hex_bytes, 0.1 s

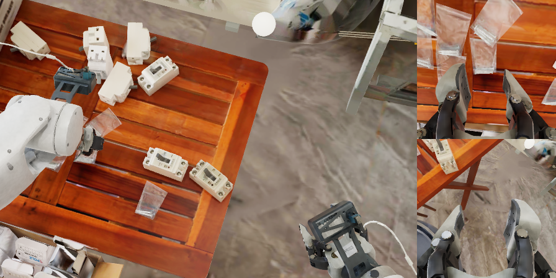R 182 986 211, -40 53 75, 88 0 48, 53. L -233 1052 374, 4 97 24, 98 0 -17, 43. Camera 1104, 0 94 34, 100 0 0

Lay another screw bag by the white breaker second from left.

80080080080080080091F80C7F2807800800800A8C
